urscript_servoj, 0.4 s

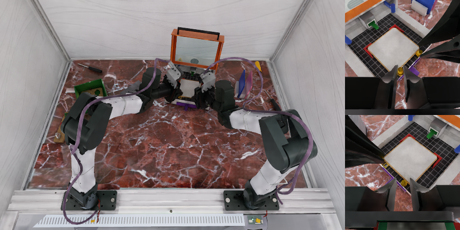R joints 20 98 45 29 -13 -5, 423 -113 105, 77 52 -38, 56 -83 0, 27. L joints -33 117 73 22 24 10, 441 -42 115, 51 -79 -35, -84 -54 0, 9. Camera -120 2 857, 51 -1 -86, 0 -100 1
servoj([0.3410, 1.7092, 0.7936, 0.5122, -0.2266, -0.0894]) # right
rq_move(176) # right
servoj([-0.5685, 2.0455, 1.2681, 0.3832, 0.4159, 0.1667]) # left
rq_move(228) # left

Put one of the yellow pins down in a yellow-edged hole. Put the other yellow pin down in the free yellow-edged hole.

servoj([0.3400, 1.6478, 0.7940, 0.5420, -0.2198, -0.0857]) # right
rq_move(175) # right
servoj([-0.5681, 2.0844, 1.2773, 0.3800, 0.4166, 0.1658]) # left
rq_move(255) # left
